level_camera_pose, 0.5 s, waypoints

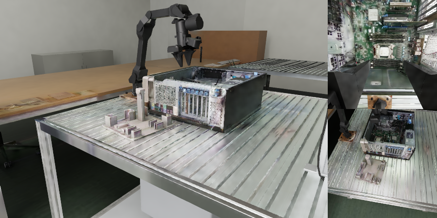R 101 150 1183, 11 99 -8, -62 1 -79, 60. Camera 373, 0 30 95, 100 0 0
R525537546511599492438501421060

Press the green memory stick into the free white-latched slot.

done
